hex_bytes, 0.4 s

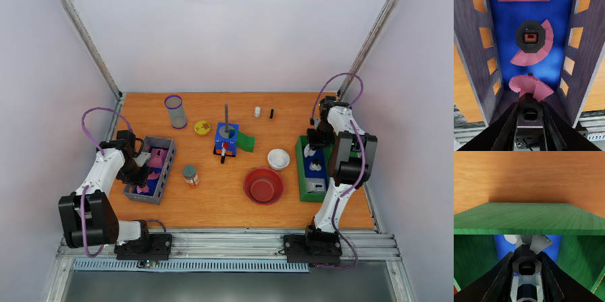R 357 891 539, 0 100 0, 100 0 -6, 27. L -338 861 370, 0 100 -1, 99 0 -17, 27. Camera 966, -1 86 51, 100 1 0

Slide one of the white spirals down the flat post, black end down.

7A07F951B81579B800C8780780590480A81F800C83
